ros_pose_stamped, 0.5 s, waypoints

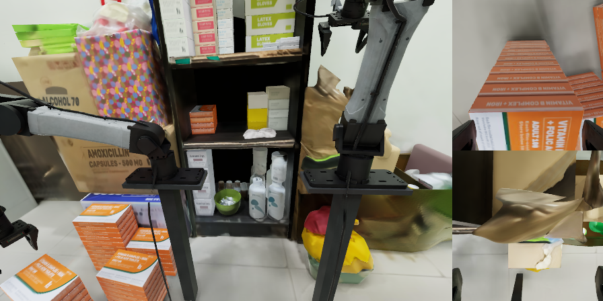R 273 -268 829, 45 1 -89, 3 -100 0, 98. L -119 676 328, -1 -4 -100, 95 -32 0, 75. Camera -409 2 788, 91 14 -39, 12 -99 -6
right_pose: {position: {x: 0.2727, y: -0.2682, z: 0.8286}, orientation: {x: -0.973, y: -0.014, z: -0.230, w: 0.001}}
right_gripper: {position: 0.0982}
left_pose: {position: {x: -0.1188, y: 0.6765, z: 0.3278}, orientation: {x: 0.812, y: 0.583, z: -0.016, w: 0.014}}
left_gripper: {position: 0.0753}

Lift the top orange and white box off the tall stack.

left_pose: {position: {x: -0.1173, y: 0.6882, z: 0.3271}, orientation: {x: 0.812, y: 0.583, z: -0.001, w: -0.002}}
left_gripper: {position: 0.0754}
